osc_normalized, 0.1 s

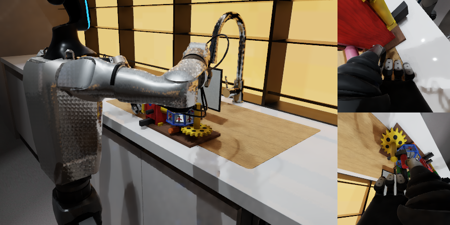R 339 -85 154, -11 27 -96, -84 -54 -5, 14, tips -4 -81 140, -3 -111 141, 3 -82 91, 19 -84 92, 32 -91 85. L 364 150 32, 4 -92 -40, 43 37 -82, 0, tips 1 95 132, 0 111 134, 6 89 85, 19 95 85, 32 100 78. Camera -221 -670 378, 60 73 -33, 77 -64 0

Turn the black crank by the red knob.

[-0.002, -0.013, 0.000, 0.000, 0.000, 0.000, 1.00, 0.000, 0.000, 0.000, 0.000, 0.000, 0.000, 0.000, 0.000, 0.000, 0.000, 0.000, 0.000, 0.000, 0.000, 0.000, 0.000, 0.000, 0.000, 0.000, 0.000, 0.000, 1.00, 0.000, 0.000, 0.000, 0.000, 0.000, 0.000, 0.000, 0.000, 0.000, 0.000, 0.000, 0.000, 0.000, 0.000, 0.000]
